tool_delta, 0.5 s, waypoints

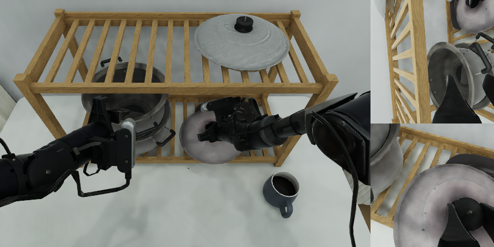R 93 603 447, -24 72 64, 93 -1 37, 37. L -125 418 321, 37 49 79, -6 86 -51, 41. Camera 742, 1 79 61, 100 -1 0

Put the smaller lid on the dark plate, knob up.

R520562530493499509463 L500499500499500500501
